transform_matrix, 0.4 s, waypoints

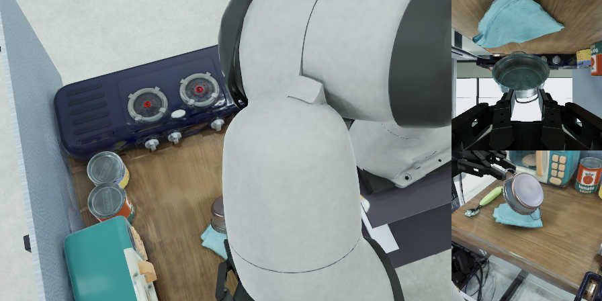R 335 121 119, -3 -97 -26, 100 -3 0, 32. Camera 411 267 847, -12 -39 -91, -95 30 0
matrix: 0.009 1.000 -0.027 0.335 0.255 -0.029 -0.966 0.121 -0.967 0.002 -0.256 0.119; gripper: 0.032

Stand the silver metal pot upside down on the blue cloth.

matrix: 0.007 1.000 -0.028 0.335 0.327 -0.029 -0.945 0.143 -0.945 -0.002 -0.327 0.079; gripper: 0.000
